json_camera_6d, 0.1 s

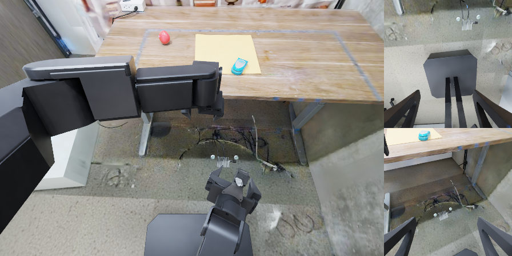R 122 134 480, 38 -48 79, 91 35 -22, 82. L 32 -34 540, 1 53 85, 99 9 -7, 72. Base. Camera 545, -1 -51 -86
{"right": {"position": [0.122, 0.134, 0.480], "rotation": [0.174, -0.805, -0.568, 0.908, 0.354, -0.224], "gripper": 0.082}, "left": {"position": [0.032, -0.034, 0.540], "rotation": [0.115, -0.845, 0.523, 0.993, 0.092, -0.070], "gripper": 0.072}, "base": [0.000, 0.000, 0.000]}

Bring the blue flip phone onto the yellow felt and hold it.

{"right": {"position": [0.122, 0.134, 0.480], "rotation": [0.175, -0.805, -0.567, 0.908, 0.355, -0.224], "gripper": 0.083}, "left": {"position": [0.032, -0.034, 0.540], "rotation": [0.116, -0.845, 0.521, 0.993, 0.093, -0.071], "gripper": 0.072}, "base": [0.010, -0.001, 0.000]}
